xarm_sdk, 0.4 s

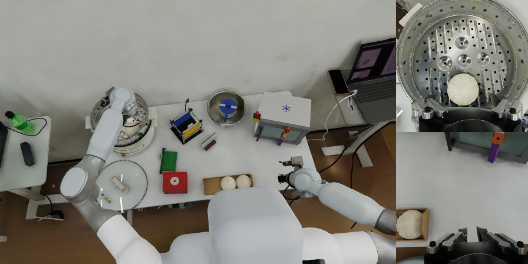R 337 -353 142, 34 -1 -94, -3 -100 0, 17. L 666 348 255, 20 17 -97, 64 -76 0, 89. Camera 14 57 1409, 43 -3 -90, -11 -99 -2
right.set_servo_cartesian([337.2, -352.9, 142.2, -179.9, -20.0, -1.6])
right.set_gripper_position(161)
left.set_servo_cartesian([666.5, 347.7, 254.8, -180.0, -15.0, 40.1])
left.set_gripper_position(834)

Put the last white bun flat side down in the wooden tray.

right.set_servo_cartesian([337.3, -352.9, 142.3, -179.9, -19.9, -1.6])
right.set_gripper_position(157)
left.set_servo_cartesian([668.7, 351.0, 209.6, -180.0, -15.0, 40.1])
left.set_gripper_position(847)
